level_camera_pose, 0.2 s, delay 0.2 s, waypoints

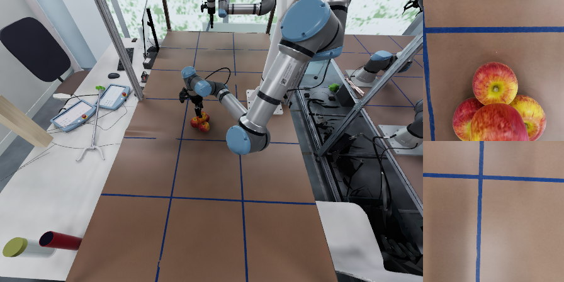R 3 797 1949, 3 100 5, 0 -5 100, 88. L -70 874 845, 18 98 -1, 5 0 100, 87. Camera 1006, 0 82 58, 100 0 0
R501699737503600505500495600088 L483719461518598499505500600087

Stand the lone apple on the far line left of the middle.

L482713461517599499506500600087
